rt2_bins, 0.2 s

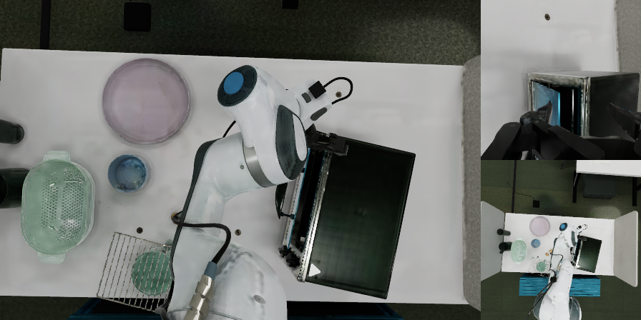R 563 -198 203, -15 -59 -79, -17 -77 61, 82. Camera 504 28 935, 4 -2 -100, 2 -100 3

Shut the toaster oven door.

0 126 120 128 134 127 129 1
